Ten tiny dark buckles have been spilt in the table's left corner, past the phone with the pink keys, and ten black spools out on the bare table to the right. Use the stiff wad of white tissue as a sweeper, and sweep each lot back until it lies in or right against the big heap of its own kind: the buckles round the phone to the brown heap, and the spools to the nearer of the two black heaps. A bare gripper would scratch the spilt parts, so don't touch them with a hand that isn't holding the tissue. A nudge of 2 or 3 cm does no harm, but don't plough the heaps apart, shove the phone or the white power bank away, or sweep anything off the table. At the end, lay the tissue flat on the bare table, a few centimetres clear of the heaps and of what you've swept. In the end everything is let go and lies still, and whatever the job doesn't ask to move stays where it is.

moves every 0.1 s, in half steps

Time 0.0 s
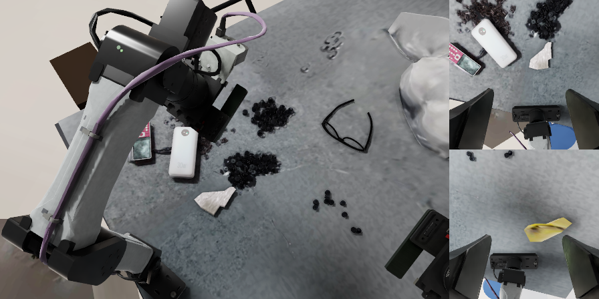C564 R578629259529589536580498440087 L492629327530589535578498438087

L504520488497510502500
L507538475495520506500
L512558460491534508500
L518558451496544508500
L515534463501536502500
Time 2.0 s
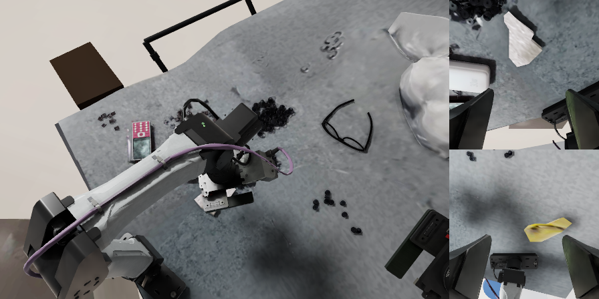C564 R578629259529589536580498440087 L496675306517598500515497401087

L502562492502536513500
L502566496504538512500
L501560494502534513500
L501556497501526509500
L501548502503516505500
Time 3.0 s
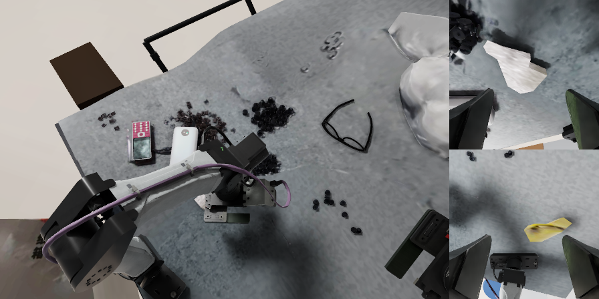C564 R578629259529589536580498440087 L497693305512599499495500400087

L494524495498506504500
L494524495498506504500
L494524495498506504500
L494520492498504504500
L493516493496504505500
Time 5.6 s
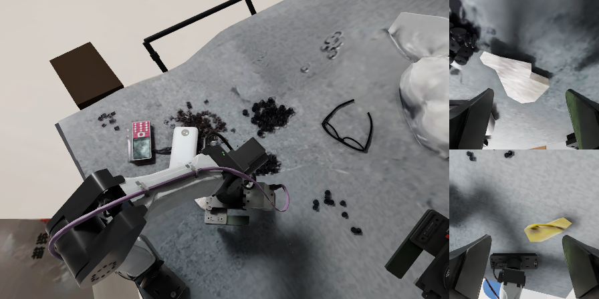C564 R578629259529589536580498440087 L498697305512599500493501400087

L493502493
L493502493
L493502493
L493500493
L491506497496500505495
L490510500496500505495
L489512502496500505493
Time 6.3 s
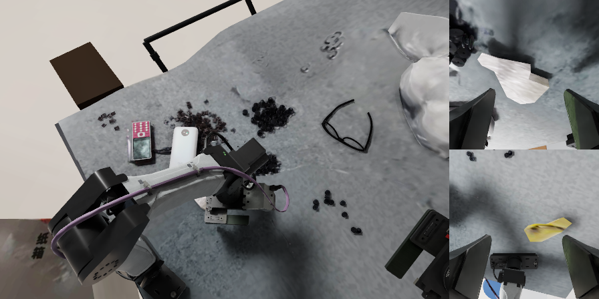C564 R578629259529589536580498440087 L497698305511599499493499400082

L491514504496500505495
L492516506
L493516507
L493518507
L495518506
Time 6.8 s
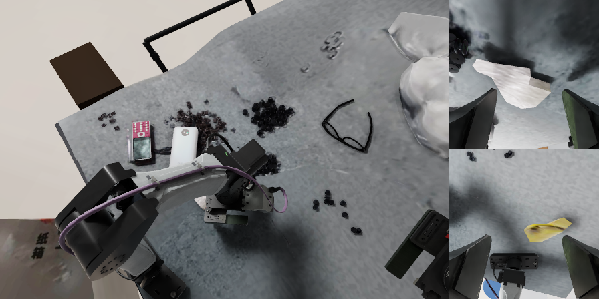C564 R578629259529589536580498440087 L497701305509600497492498400079

L495516506
L495516506
L497518507
L497520507
L497520507
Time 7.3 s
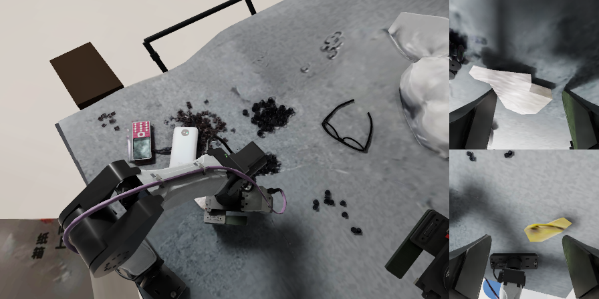C564 R578629259529589536580498440087 L497703305509600497491498400078

L500500500500500500500
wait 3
L499500503500498500495
L499500503500498500495
L501500502500500500490
L500500500500500500490
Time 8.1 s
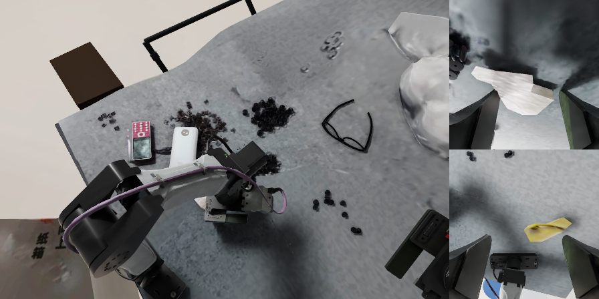C564 R578629259529589536580498440087 L497703305509600498491499400069

L498500501500500500490
L498500501500498500490
L498500501500500500490
L498500501500500500490
L497500499500500500490
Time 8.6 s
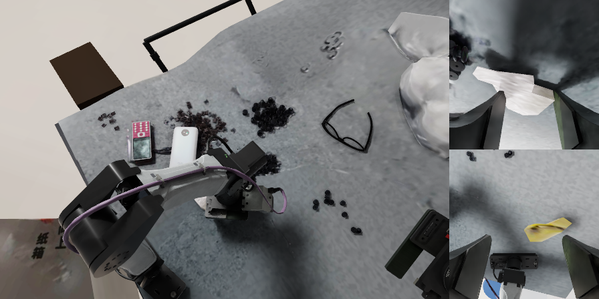C564 R578629259529589536580498440087 L497703305509600498491499400056

L497500499498500501490
L497500499498500501495
L497500499498500501495
L497500499498500501495
L499500498498500501505
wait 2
L496476501
L491452504
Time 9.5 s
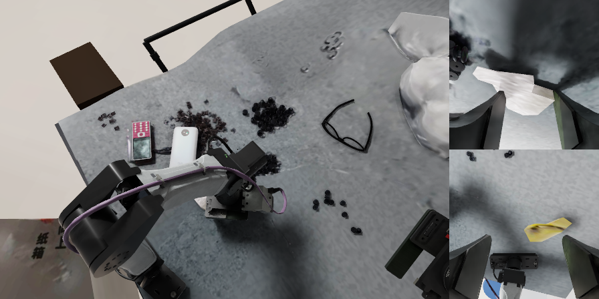C564 R578629259529589536580498440087 L497703305509600498491499400056

L466418514498492501500
L444388529502486499500
L426392534502478499500
L418414525498476501500
L414438516493474505500
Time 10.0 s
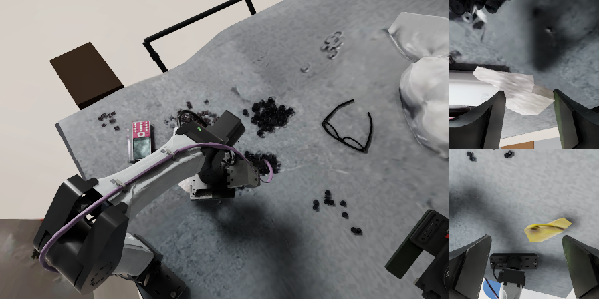C564 R578629259529589536580498440087 L486689313510599501506501400056

L439456503493484505500
L444458510497482502500
L439456518500480500500
L424454528502472499500
L444458521503480498500
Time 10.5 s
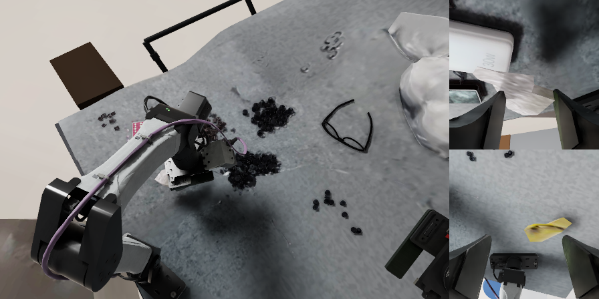C564 R578629259529589536580498440087 L472685318508600500524498403056

L446464520502482499500
L440466522502482499500
L424466531502474499500
L444474521500482500500
L449480521498482501500
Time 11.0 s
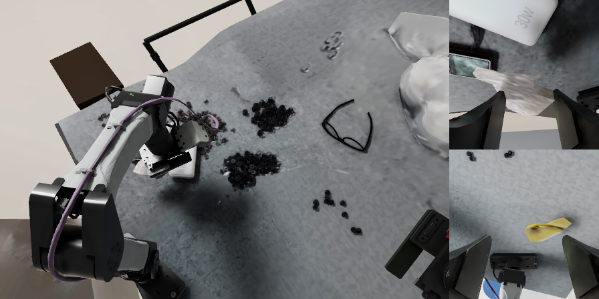C564 R578629259529589536580498440087 L460682324508600504539500408056

L442484521496480501500
L424482531496474501500
L441482524498480501500
L447484522498482501500
L441486524498480501500
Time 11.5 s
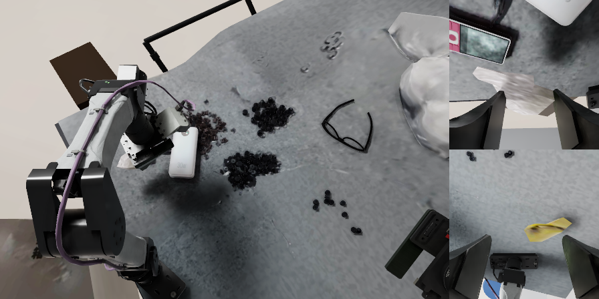C564 R578629259529589536580498440087 L448681330507600504553499415056

L425486532498472501500
L440486522498478501500
L443486523498480501500
L439486525498478501500
L423488533498472501500
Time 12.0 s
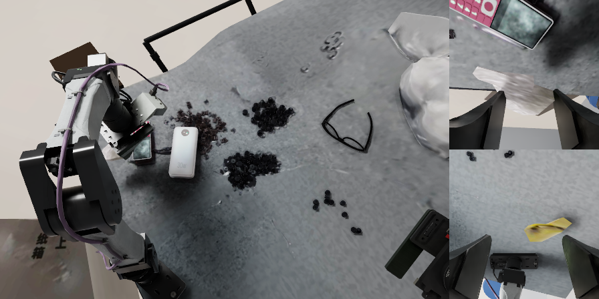C564 R578629259529589536580498440087 L434681337506600505566500425056

L440490519496478501500
L444492517496476501500
L440492519496474501500
L427492528496468501500
L441492516496472501500
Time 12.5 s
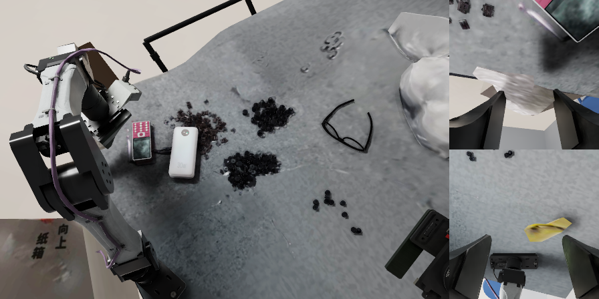C564 R578629259529589536580498440087 L420682345505600506577500436056

L444494514496470501500
L443496515494468499500
L428498526494464499500
L443500513494470499500
L449506506493470497500
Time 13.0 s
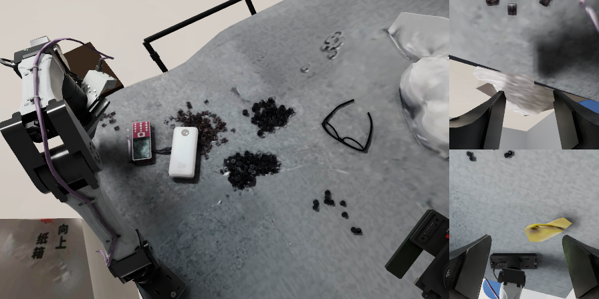C564 R578629259529589536580498440087 L408684351504600508586501448056

L456506506493470497500
L451508517494470499500
L454510510494470499500
L467506501492474498500
L478506496493482497500
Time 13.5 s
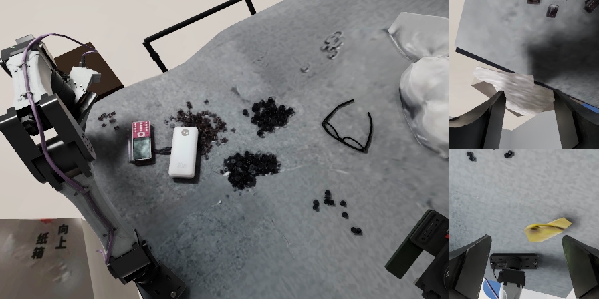C564 R578629259529589536580498440087 L398688355503600507592500461056

L485508496494488499500
L490510492494490499500
L488512496494490499500
L486512497497490499500
L483510500497492499500
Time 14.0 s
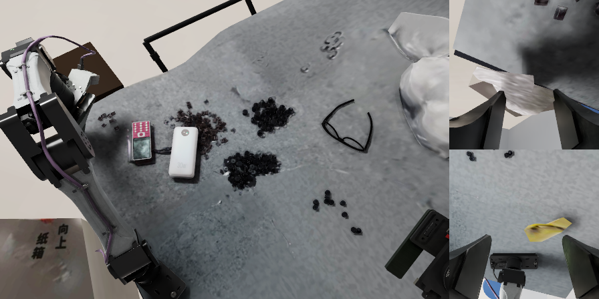C564 R578629259529589536580498440087 L397691355504600505593499462056

L483508500498492501500
L483506504498492501500
L488502504498494501500
L488498504501494502500
L491496501501494502500
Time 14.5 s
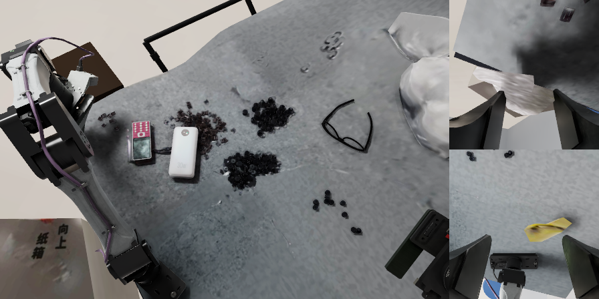C564 R578629259529589536580498440087 L396692355504600505593498463056

L493496500499494503500
L493496500499494503500
L493496500501494502500
L493496500501494502500
L493496500501494502500
L493496500501494502500
L493496500501494502500
L493496500501494502500
L494496502
L495496503
L498496504
L498496504
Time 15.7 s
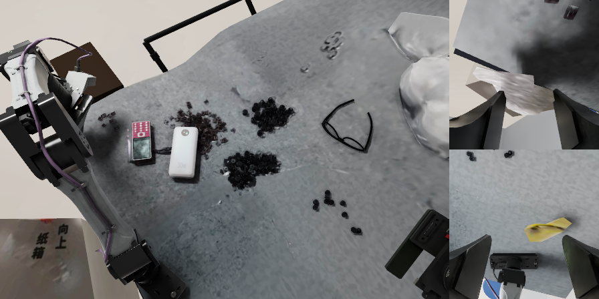C564 R578629259529589536580498440087 L395692355504600505594498465056

L498496504
L498496504
L496496505
L498496504
L498496504
L499498503
L499498503
L499498503
L499498503
L499498503
L516504513497490499500
L532514522497480499500
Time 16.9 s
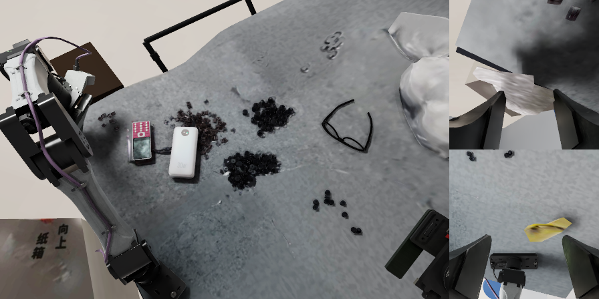C564 R578629259529589536580498440087 L395692356503600505595499468056

L545534527494470499500
L557554526492464496500
L545566520492470496500
L528568510493476497500
L514566500495484496500
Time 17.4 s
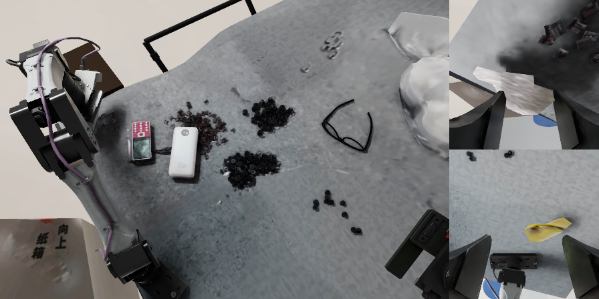C564 R578629259529589536580498440087 L401699360503600504599498485056

L511566495496492498500
L511568495
L510568493
L517554507496506498500
L527548515492512496500
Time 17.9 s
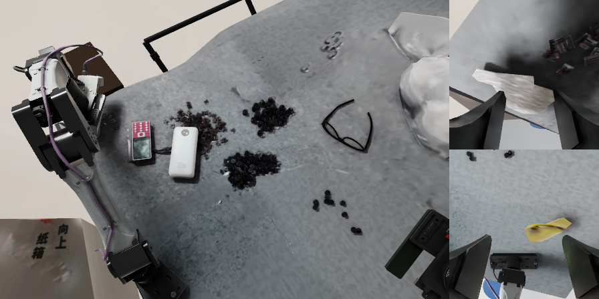C564 R578629259529589536580498440087 L401704360502600503599499488056

L537544528494520495500
L547542540493528493500
L560540551496538491500
L569538557495544489500
L576538557494552487500
